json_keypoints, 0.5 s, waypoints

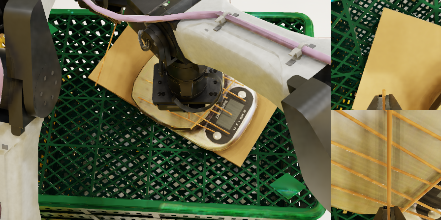R 276 5 76, -3 -1 -100, 0 -100 1, 2. L 439 133 97, -1 0 -100, -21 -98 0, 2. Camera -1 -7 737, 38 7 -92, 3 -100 -6
{"right": {"points": [279.0, 6.4, 195.9, 275.8, 15.4, 75.8, 275.7, -6.1, 76.1]}, "left": {"points": [439.6, 133.7, 216.6, 436.7, 122.9, 96.7, 441.2, 144.0, 96.6]}}

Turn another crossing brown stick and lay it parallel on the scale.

{"right": {"points": [320.7, -32.1, 212.4, 311.2, -26.8, 92.4, 327.8, -38.7, 92.3]}, "left": {"points": [439.6, 133.7, 216.6, 436.8, 123.2, 96.7, 441.1, 143.7, 96.6]}}
